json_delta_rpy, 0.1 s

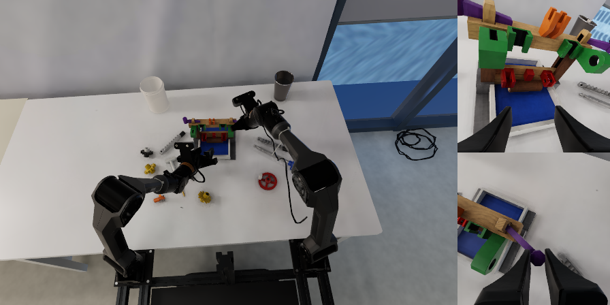R 461 -118 165, 48 19 -86, 39 -92 2, 16. L 389 47 89, 78 -42 -46, -30 -90 32, 50. Camera -124 -39 979, 49 0 -87, -5 -100 -3

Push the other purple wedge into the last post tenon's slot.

{"right": {"position": {"x": 0.8, "y": -0.3, "z": 0.0}, "rotation": {"roll": 0.0, "pitch": 0.0, "yaw": 0.7}, "grip": 0.00}}
